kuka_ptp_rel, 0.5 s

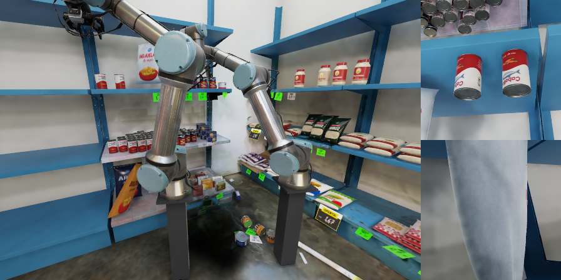R joints 129 -60 34 -146 -71 10, 506 391 1095, 51 85 -13, -82 53 22, 14. L joints 160 -105 70 -94 -137 43, 199 656 1051, 84 14 -53, -17 99 0, 66. Camera -771 231 794, 96 -12 -26, -13 -99 -1

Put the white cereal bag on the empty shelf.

R: PTP_REL {A1 0.32, A2 1.94, A3 -0.48, A4 -1.02, A5 -1.09, A6 -0.11}
R: GRIP(0.0)
L: GRIP(66.4)
